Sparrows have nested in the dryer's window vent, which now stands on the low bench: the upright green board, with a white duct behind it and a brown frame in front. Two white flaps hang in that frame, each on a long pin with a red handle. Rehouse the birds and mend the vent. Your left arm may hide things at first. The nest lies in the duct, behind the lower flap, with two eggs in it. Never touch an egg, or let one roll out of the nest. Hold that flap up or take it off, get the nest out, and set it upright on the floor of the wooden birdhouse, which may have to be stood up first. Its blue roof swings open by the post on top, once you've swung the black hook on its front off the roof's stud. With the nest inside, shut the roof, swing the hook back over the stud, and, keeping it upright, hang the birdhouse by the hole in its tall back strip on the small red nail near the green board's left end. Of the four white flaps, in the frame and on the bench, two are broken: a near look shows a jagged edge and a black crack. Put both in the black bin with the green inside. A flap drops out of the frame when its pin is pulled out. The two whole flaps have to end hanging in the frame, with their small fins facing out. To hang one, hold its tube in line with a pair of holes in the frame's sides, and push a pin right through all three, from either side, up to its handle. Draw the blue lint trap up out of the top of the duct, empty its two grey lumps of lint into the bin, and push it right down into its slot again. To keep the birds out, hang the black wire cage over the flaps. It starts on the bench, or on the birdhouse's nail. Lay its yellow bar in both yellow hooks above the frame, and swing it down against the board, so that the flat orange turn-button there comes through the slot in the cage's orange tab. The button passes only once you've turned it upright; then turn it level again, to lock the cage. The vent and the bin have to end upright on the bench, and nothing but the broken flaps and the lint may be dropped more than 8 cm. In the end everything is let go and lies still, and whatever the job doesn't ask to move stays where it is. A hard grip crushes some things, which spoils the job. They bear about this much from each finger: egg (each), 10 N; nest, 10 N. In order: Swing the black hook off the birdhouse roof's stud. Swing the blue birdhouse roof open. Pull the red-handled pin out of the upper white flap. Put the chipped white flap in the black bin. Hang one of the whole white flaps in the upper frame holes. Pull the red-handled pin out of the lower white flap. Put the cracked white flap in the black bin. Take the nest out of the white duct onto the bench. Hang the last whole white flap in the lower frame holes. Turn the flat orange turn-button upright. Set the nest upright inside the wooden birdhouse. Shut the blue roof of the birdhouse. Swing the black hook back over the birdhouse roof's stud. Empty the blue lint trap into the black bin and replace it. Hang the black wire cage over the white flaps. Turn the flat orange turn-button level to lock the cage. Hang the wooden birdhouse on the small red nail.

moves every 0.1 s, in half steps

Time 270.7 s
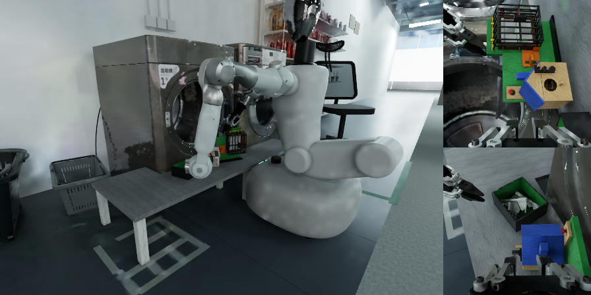C517 R503577577447581474456499590031e593487667 L475593538496513599502599487020e495494462

hold
hold
hold
hold
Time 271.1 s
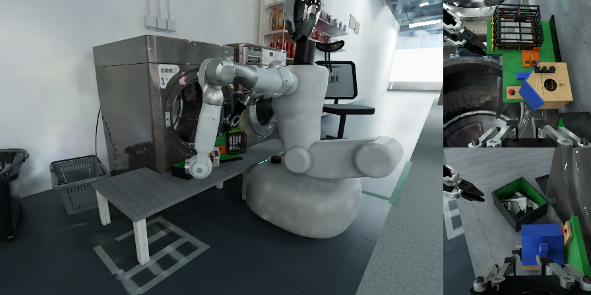C517 R503577577447581474456499590031e593487667 L475593538496513599502599487020e495494462

done
